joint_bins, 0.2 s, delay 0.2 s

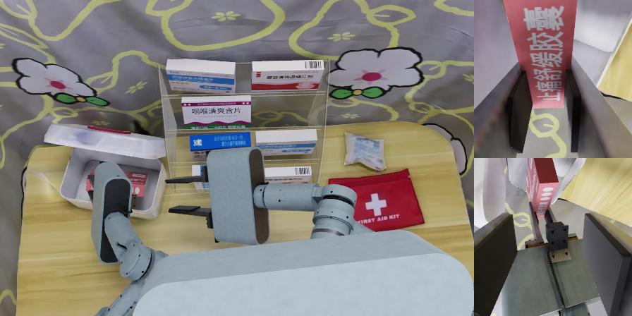R joints 146 -94 35 103 28 -61 -41, 384 115 220, 25 81 -54, -91 0 -42, 45. L joints -116 -94 146 -116 57 102 60, 442 281 149, 62 38 -69, -79 23 -57, 20. Camera 159 31 1020, 33 -4 -94, -11 -99 0

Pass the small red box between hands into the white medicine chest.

128 128 128 128 128 128 128 131 129 131 124 129 122 119 124 48
